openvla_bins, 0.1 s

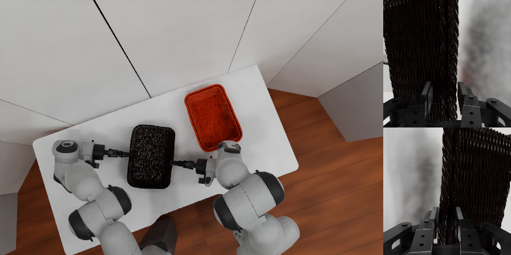R -78 170 1435, -97 -10 21, -19 -17 -97, 19. L -306 131 1436, 99 11 13, -14 15 98, 30. Camera 1510, 0 -13 -99

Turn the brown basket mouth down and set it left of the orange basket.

128 128 131 127 132 127 1 128 128 131 129 125 129 1
